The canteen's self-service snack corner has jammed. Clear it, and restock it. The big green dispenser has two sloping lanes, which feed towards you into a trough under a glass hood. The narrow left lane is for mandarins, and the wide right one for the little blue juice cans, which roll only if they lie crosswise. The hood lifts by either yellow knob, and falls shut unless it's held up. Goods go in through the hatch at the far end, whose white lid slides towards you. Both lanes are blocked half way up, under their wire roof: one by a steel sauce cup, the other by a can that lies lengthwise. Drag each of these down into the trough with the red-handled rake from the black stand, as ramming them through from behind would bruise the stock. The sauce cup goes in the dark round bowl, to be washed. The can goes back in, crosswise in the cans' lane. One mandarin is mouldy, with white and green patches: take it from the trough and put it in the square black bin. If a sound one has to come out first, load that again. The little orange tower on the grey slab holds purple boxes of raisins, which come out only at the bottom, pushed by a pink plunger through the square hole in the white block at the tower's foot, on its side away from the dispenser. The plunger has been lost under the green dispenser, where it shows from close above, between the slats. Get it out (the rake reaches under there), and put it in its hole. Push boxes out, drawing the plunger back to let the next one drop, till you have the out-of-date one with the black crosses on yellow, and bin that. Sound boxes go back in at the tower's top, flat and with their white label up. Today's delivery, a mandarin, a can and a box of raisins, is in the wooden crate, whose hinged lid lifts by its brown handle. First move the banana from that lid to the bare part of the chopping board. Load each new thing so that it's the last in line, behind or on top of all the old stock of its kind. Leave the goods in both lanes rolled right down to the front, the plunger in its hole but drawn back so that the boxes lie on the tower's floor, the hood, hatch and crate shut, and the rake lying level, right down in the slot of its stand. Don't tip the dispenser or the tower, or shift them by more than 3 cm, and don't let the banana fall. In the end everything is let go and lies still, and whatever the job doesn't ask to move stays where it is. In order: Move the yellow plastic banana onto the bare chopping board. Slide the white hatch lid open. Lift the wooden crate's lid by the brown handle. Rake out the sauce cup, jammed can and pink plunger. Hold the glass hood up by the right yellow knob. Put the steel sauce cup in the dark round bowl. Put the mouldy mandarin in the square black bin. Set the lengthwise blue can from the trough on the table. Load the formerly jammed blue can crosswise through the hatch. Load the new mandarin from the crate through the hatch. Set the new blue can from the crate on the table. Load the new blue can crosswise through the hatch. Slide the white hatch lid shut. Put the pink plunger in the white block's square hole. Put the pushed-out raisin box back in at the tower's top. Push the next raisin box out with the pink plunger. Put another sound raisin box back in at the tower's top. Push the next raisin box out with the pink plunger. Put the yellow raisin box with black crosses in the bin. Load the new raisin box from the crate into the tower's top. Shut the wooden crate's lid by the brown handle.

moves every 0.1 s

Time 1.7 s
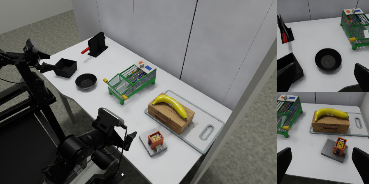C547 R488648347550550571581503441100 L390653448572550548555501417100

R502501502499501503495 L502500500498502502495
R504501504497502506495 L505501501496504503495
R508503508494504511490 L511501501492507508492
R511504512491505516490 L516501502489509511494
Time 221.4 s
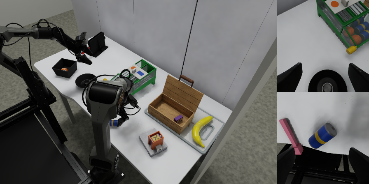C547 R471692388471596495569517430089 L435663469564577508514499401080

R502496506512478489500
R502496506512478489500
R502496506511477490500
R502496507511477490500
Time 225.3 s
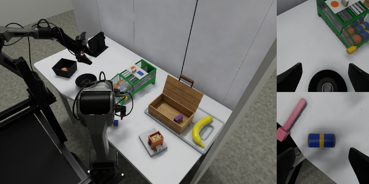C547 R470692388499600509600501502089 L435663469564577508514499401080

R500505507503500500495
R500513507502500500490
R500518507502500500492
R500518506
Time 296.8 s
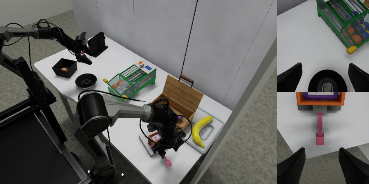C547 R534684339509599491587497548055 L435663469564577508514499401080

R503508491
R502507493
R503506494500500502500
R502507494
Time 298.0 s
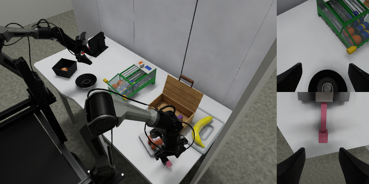C547 R535689334505599490587501549055 L435663469564577508514499401080

hold
hold
hold
R501505501500500500494
R501510501500500500494
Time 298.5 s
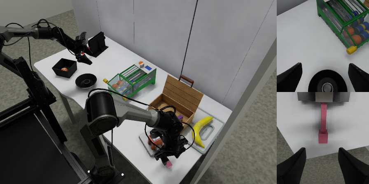C547 R535689334504599490587501549053 L435663469564577508514499401080

R502518501501500500488
R501522501500500500488
R500521500500500500491
R500517500
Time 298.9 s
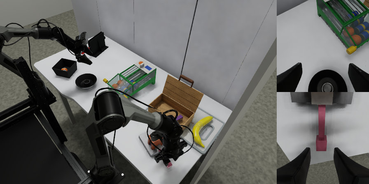C547 R536695335504600491587501550038 L435663469564577508514499401080

R500514500
R499512499
R499511499
R499509499
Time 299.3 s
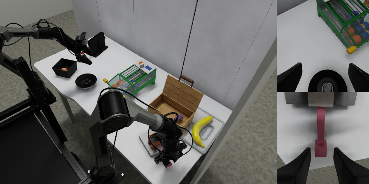C547 R536699335504600492587500549037 L435663469564577508514499401080

R499509499
R499509499
R498507498
R498504498
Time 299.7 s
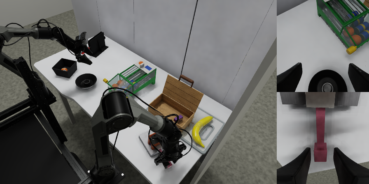C547 R536702335504600492587500549037 L435663469564577508514499401080

R498502499
R499501499
R499501499
R499501498
R499501499
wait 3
R499501499
R499500499
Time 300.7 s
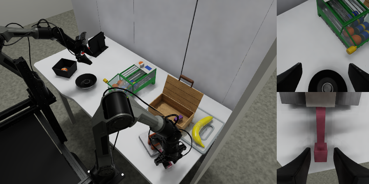C547 R536702335505599491587500549037 L435663469564577508514499401080

hold
hold
hold
R498501499
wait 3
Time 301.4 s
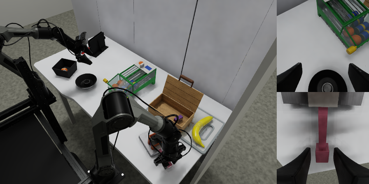C547 R535702335504599491587501549037 L435663469564577508514499401080

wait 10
R500499500500500500494
R500499500500500499494
R500499500500500499488
R501499500500500500488
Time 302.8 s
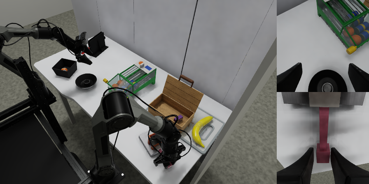C547 R535703335504599490587501549025 L435663469564577508514499401080

R501499500500500500488
R501499500500500500488
R502499501500500499489
R502498501500500499494
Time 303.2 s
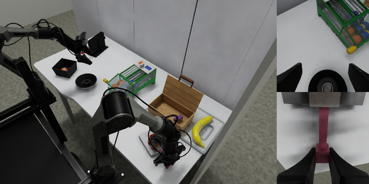C547 R535703335504599490587501549020 L435663469564577508514499401080

R501499500500500500494
R501498500499500499494
R501497500498500499504
R501494500495500497500
